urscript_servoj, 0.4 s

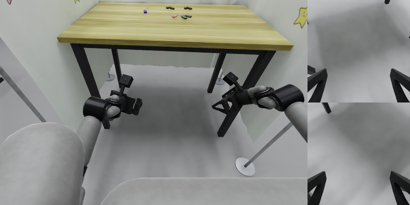R joints 5 50 6 -125 17 47 -46, 536 -232 -203, 49 51 -71, 71 -71 -1, 89. L joints 12 27 -2 -136 14 61 -15, 539 157 -204, 71 -33 -62, -41 -91 0, 89. Torso joints 295. Base. Camera 65 61 275, 70 0 -72, 0 -100 0
servoj([0.0827, 0.8658, 0.1005, -2.1787, 0.3039, 0.8290, -0.7963]) # right
rq_move(2) # right
servoj([0.2025, 0.4785, -0.0271, -2.3750, 0.2385, 1.0637, -0.2615]) # left
rq_move(2) # left
set_torso([0.295])
set_base([0.000, 0.000, 0.0000])

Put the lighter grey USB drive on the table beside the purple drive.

rq_move(3) # right
set_torso([0.322])
set_base([0.000, 0.000, -0.0003])
